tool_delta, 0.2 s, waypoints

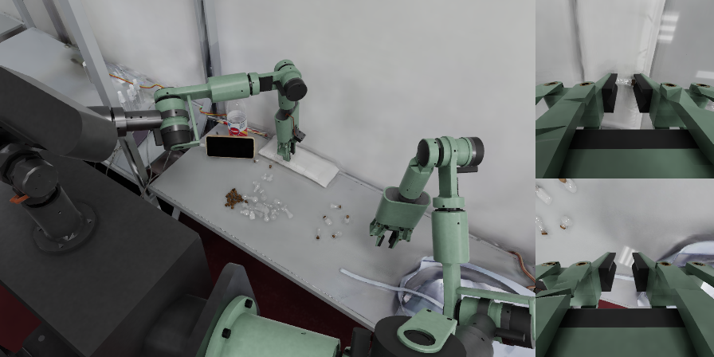R 304 857 488, 0 100 -1, 98 0 -17, 21. L 71 915 849, 8 100 4, -49 7 -87, 21. Camera 953, 0 78 63, 100 0 0

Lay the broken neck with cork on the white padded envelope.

R500500500500500500501 L499500498500500500513
